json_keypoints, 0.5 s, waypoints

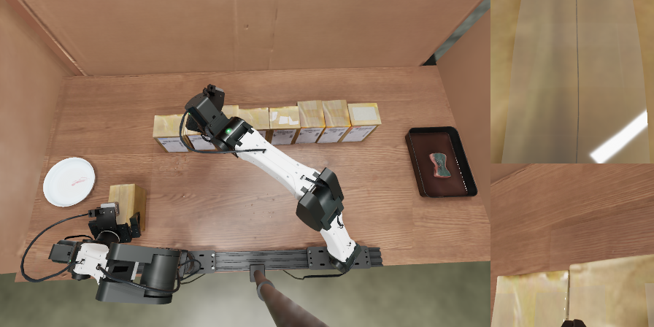R 433 188 217, 63 45 -63, 2 -82 -57, 0. L 148 446 78, 71 2 -71, 3 -100 -1, 93. Camera 34 43 908, 32 0 -95, -3 -100 -1
{"right": {"points": [357.3, 133.5, 292.5, 433.3, 195.9, 222.9, 433.7, 179.4, 211.5]}, "left": {"points": [62.8, 442.7, 163.2, 149.3, 389.1, 78.1, 145.9, 502.3, 78.7]}}

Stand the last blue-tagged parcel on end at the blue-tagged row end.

{"right": {"points": [359.2, 131.0, 294.3, 435.1, 193.6, 224.8, 435.5, 177.2, 213.4]}, "left": {"points": [63.6, 442.3, 162.5, 149.0, 390.2, 76.1, 144.8, 501.1, 76.3]}}
